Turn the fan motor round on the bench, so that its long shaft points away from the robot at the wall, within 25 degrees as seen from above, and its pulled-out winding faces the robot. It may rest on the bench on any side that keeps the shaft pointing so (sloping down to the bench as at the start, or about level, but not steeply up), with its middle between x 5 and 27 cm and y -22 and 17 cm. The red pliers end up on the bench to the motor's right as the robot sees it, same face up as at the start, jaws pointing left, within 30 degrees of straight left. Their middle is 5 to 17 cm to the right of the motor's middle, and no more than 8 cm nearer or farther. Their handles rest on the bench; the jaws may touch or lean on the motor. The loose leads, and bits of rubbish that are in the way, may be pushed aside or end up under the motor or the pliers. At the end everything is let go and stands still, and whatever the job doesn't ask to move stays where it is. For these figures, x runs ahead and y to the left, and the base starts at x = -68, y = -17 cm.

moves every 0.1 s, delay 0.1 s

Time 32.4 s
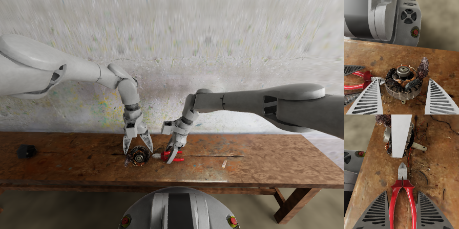C533 R489651377462592494495504600076e576550319 L458634372505599487401503485119e435508322 E500533

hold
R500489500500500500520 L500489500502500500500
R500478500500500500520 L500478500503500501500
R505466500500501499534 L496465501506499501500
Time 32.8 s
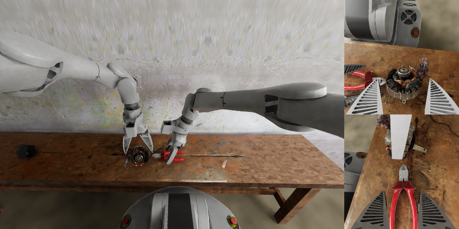C533 R488649377462592494494504600090e577549319 L458632372504599488401503486119e432505321 E500533

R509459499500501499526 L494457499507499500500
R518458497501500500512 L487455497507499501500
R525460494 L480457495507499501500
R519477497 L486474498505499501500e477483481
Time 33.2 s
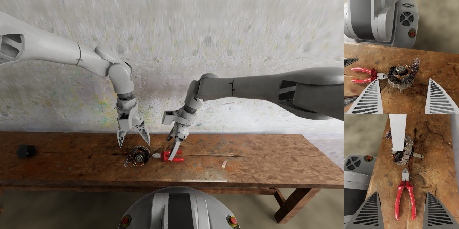C533 R492634374462592494494504600118e583541320 L455616370504600496401503486119e423492314 E500533

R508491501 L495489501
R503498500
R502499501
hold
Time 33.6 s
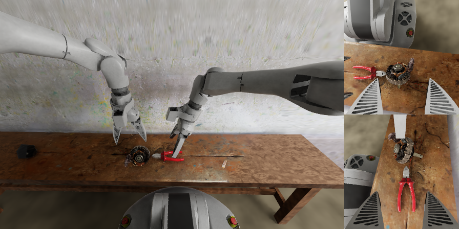C532 R496630374462592494494504600118e587538319 L453612369503600499401503486119e418488309 E500533

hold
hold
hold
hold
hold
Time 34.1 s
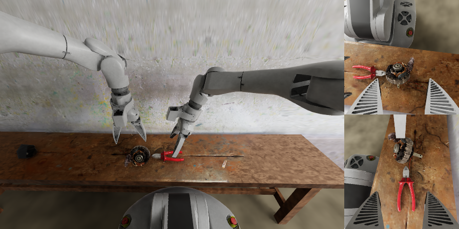C532 R496630374462592494495504600118e587538319 L452612370503600499401503485119e418488309 E500533

hold
hold
hold
hold
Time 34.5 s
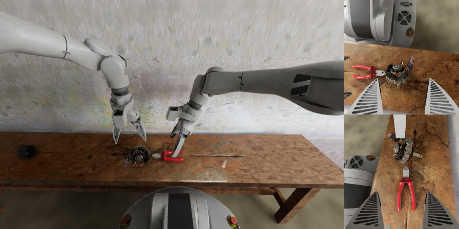C532 R496630374462592494495504600118e587538319 L452612370503600499401503485119e418488309 E500533

hold
hold
hold
hold
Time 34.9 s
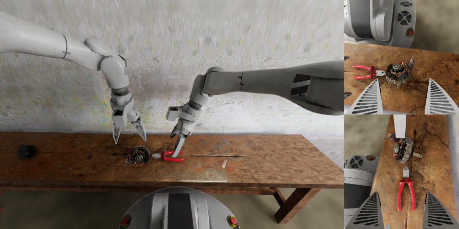C532 R496630374462592494495504600118e587538319 L452612370503600499401503485119e418488309 E500533

done
